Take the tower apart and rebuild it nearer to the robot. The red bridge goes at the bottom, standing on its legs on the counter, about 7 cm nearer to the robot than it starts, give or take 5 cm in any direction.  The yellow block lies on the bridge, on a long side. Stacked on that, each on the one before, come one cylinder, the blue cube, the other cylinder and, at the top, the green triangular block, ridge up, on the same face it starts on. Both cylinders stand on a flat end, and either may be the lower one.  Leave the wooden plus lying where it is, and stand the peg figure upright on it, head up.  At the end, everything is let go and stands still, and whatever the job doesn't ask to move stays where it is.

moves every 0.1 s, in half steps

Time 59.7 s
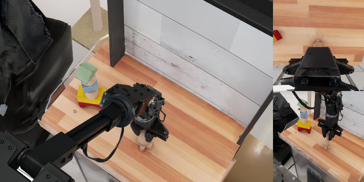C565 R506699320504600496416505554019

R500508494498500500537
R502492498498502500526
R504476502500502498507
R506462496
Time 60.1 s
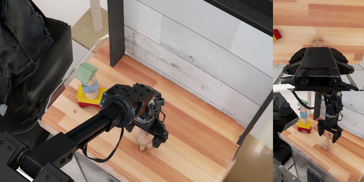C565 R506698319503600495416505554055

R510448497500504498500
R517446491502502498500
R521446486502496498500
R522460482
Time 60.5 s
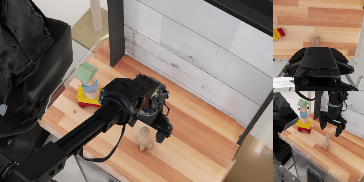C565 R508689318504600496416506554055

R521474484
R513488489
R508494495
R504496496
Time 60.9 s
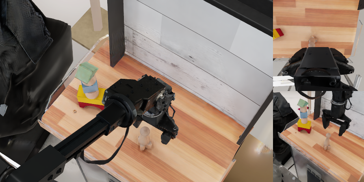C565 R509687317504600496416506554055

R504496496
R504496496
R504496494
R502498496
hold
